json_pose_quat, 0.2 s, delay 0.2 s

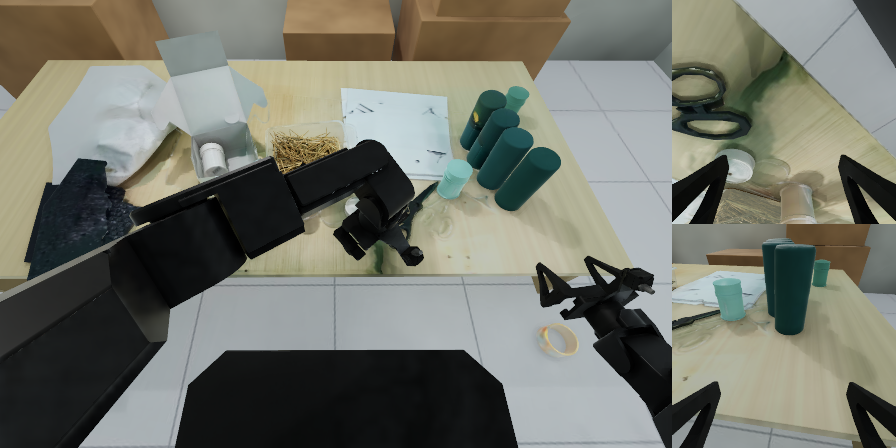R 438 -425 76, 97 13 -23, 14 -99 0, 99. L 500 -39 77, 10 10 -99, -67 74 1, 85. Base. Camera 220 24 612, 50 -1 -86, 0 -100 1
{"right": {"position": [0.438, -0.425, 0.076], "rotation": [0.043, -0.781, -0.054, -0.621], "gripper": 0.099}, "left": {"position": [0.500, -0.039, 0.077], "rotation": [0.067, -0.359, 0.930, 0.030], "gripper": 0.085}, "base": [0.000, 0.000, 0.000]}

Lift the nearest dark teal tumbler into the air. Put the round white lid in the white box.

{"right": {"rotation": [0.043, -0.780, -0.054, -0.622]}, "left": {"gripper": 0.086}, "base": [0.020, 0.001, 0.000]}
